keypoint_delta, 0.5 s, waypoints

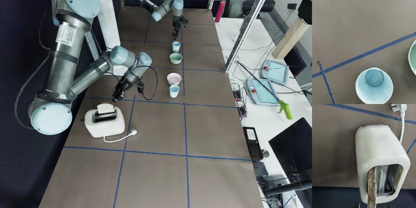R -243 757 579, -62 75 -22, 17 -15 -97, 40. L 192 860 1376, 5 99 9, -42 11 -90, 40. Camera 1015, 1 82 58, 100 -1 0

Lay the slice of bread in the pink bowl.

R489493495495494497495497505 L500500501502499503498500495
